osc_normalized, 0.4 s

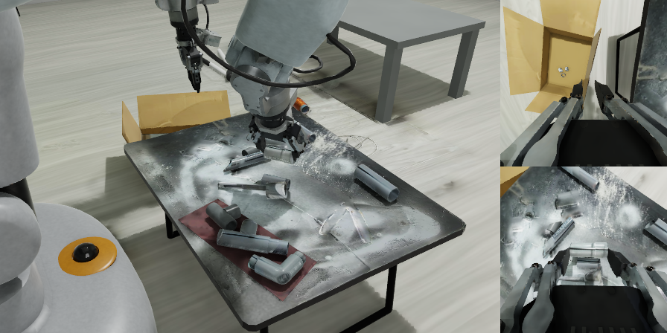R 506 18 321, 38 33 -86, 60 -80 -4, 61. L 524 434 306, 11 1 -99, -12 -99 -3, 21. Camera 28 -651 823, 44 72 -54, 85 -52 0

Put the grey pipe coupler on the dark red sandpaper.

[0.002, 0.002, 0.001, 0.000, 0.000, 0.000, 0.09, -0.007, -0.062, 0.071, -0.009, 0.030, -0.034, 0.52]
